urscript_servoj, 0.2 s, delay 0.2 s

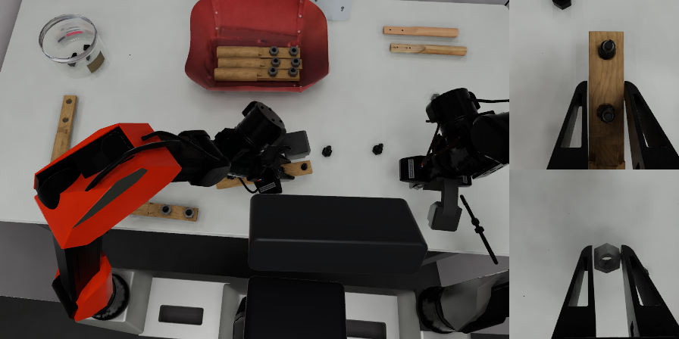R joints 16 95 -58 51 0 -158, 218 -264 78, 0 0 -100, 5 100 0, 19. L joints -49 112 -57 -2 -14 21, 240 -13 56, 16 -65 -74, -97 -22 -2, 26. Camera -41 48 800, 35 0 -94, 4 -100 1
servoj([0.2751, 1.6502, -1.0086, 0.8892, -0.0012, -2.7555]) # right
rq_move(209) # right
servoj([-0.8493, 1.9537, -0.9990, -0.0317, -0.2394, 0.3727]) # left
rq_move(190) # left

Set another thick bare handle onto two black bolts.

rq_move(255) # right
servoj([-0.9771, 2.1747, -1.2760, 0.0496, -0.2983, 0.4419]) # left
rq_move(255) # left
